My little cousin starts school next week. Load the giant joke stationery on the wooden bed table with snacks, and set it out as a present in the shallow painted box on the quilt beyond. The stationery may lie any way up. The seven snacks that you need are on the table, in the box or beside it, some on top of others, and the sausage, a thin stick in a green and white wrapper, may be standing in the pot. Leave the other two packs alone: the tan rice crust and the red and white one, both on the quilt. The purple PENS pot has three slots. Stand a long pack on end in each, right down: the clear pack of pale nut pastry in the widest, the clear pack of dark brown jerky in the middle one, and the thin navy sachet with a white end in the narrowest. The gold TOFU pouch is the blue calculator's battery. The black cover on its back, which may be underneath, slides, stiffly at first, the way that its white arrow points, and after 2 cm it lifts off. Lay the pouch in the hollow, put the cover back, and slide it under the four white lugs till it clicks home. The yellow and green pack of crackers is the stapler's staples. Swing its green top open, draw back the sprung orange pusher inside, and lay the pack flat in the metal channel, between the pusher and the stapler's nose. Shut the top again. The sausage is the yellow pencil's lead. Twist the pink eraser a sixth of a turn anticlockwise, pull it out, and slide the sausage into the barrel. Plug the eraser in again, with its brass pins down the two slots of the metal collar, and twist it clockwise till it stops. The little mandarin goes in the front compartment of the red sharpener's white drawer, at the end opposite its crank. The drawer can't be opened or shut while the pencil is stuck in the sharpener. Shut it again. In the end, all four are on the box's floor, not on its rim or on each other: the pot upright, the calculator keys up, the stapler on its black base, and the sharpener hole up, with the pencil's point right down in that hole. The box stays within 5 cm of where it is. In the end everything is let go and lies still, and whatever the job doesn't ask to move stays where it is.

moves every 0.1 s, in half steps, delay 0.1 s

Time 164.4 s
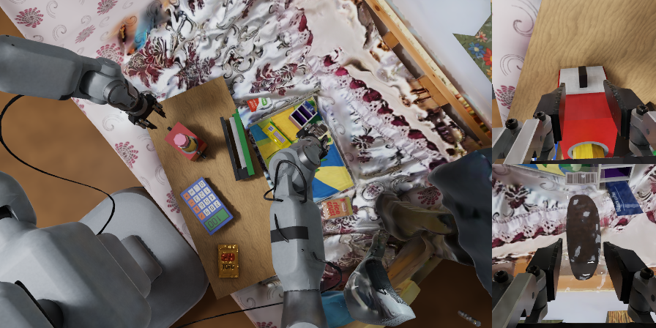C587 R551782289537583542433492574038e528691172 L435800295525595482562498578034e359658306

R500516500498496490490
R500514500497496492490
R500514500497496492490
R503512501499496492490e501514502
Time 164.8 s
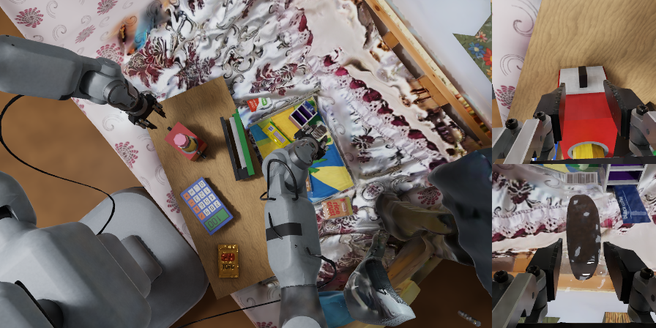C587 R551785289541581542431498572038e528692174 L435800295525595482562498578034e359658306

R502512499500496494490e500514500
R496508501
hold
hold
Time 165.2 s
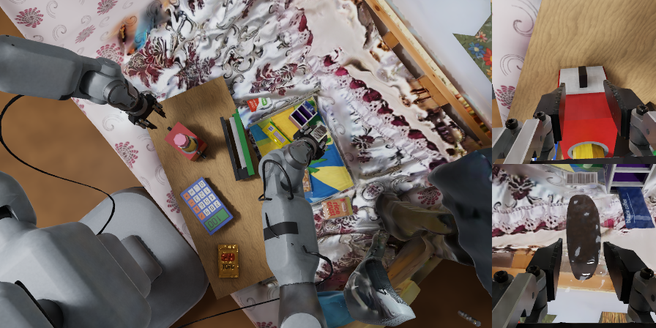C587 R552787289543579543429501571038e527694175 L435800295525595482562498578034e359658306

hold
R490510525506502493490
R479522548510504488490
R464536558510502486490
R471534555512502485490
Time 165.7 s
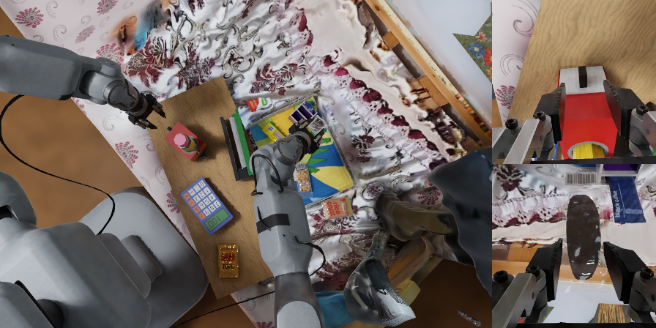C587 R549789296549574546431501572038e526698180 L435800295525595482562498578034e359658306

R475536554512504485490e476558549
R477538553510504486490e471564549
R481546535506502493490
R496548512
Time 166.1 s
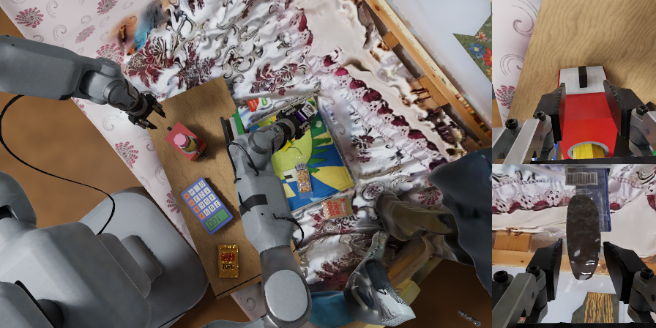C587 R544796307557564551432503573038e521708190 L435800295525595482562498578034e359658306

R508548499
R504550499
R500530500e495536498
R502526499e495536493
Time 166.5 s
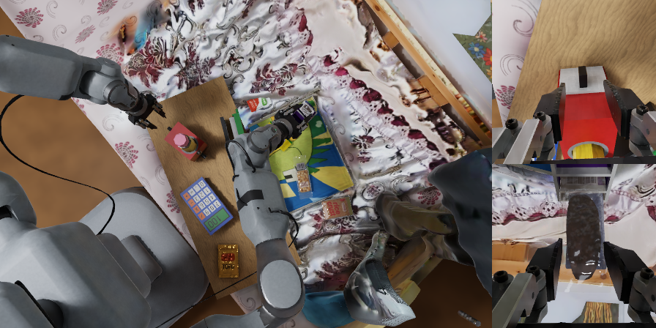C587 R544805308558564551432503574038e519714193 L435800295525595482562498578034e359658306

R503528501
R504530499
R501516502
R501512502
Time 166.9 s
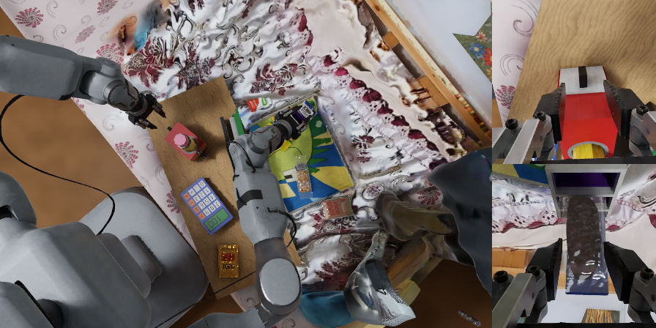C587 R544810308558564550433503574038e517719192 L435800295525595482562498578034e359658306

R503512501e496524495
R500516500e495526493
R501516497
R504512499
